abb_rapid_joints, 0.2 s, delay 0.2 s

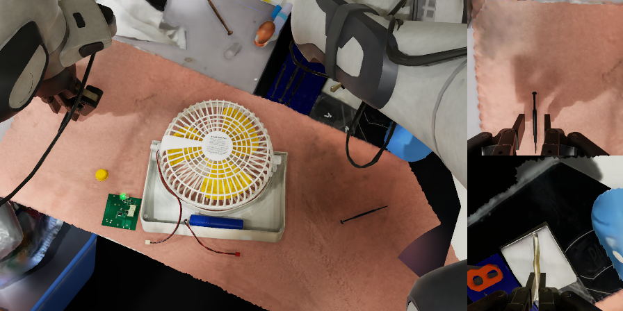R joints 36 48 -13 -89 18 133 51, 631 -6 25, -4 3 -100, -61 -79 0, 8. L joints 20 17 -10 -147 11 163 2, 442 371 22, 0 0 -100, -3 -100 0, 27. Camera 153 48 867, 34 8 -94, 32 -95 4
T_ROB_R: MoveAbsJ [35.5,47.6,-13.2,-88.9,18.2,132.8,51.3], vmax, fine, tool0;
T_ROB_R: g_MoveTo 8.4;
T_ROB_L: MoveAbsJ [19.5,17.1,-9.6,-146.8,10.8,162.6,1.6], vmax, fine, tool0;
T_ROB_L: g_MoveTo 26.5;

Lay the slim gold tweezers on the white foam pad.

T_ROB_R: MoveAbsJ [35.6,47.1,-13.2,-89.6,18.2,132.9,51.3], vmax, fine, tool0;
T_ROB_R: g_MoveTo 0.1;
T_ROB_L: MoveAbsJ [19.6,16.3,-9.7,-147.3,10.8,162.6,1.6], vmax, fine, tool0;
